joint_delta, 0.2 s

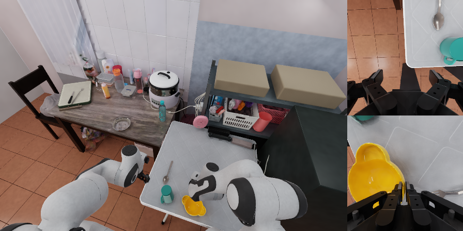R joints -36 12 43 -161 -4 161 -95, 315 -170 62, -17 10 -98, 85 -48 -20, 6. L joints -14 -25 7 -166 5 141 -41, 333 208 208, 0 0 -100, -26 -97 0, 85. Camera -47 -11 1188, 69 4 -72, 10 -99 3

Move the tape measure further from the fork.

R453453570499584463448494
